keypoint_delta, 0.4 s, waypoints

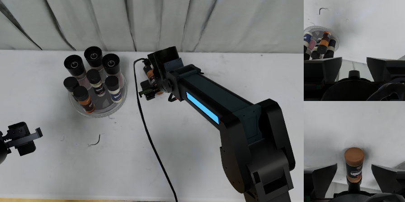R 22 680 389, -21 87 45, -91 0 -41, 67. L -301 472 142, -19 82 53, -94 0 -34, 51. Camera 719, -1 90 44, 100 1 0

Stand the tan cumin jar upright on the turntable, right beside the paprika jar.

R497512506502498506494498501 L500500500496500498504500501
